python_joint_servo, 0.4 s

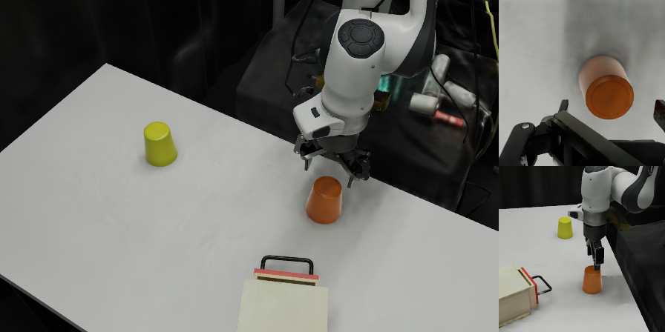R joints 7 6 10 -152 -6 158 17, 401 122 113, -1 0 -100, -10 99 0, 84. Camera 1024 324 933, -53 -33 -78, -53 85 0
arm.servo_j([0.117, 0.101, 0.176, -2.650, -0.102, 2.752, 0.294])
arm.gripper.move(0.084)

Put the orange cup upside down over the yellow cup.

arm.servo_j([0.116, 0.110, 0.182, -2.643, -0.099, 2.754, 0.295])
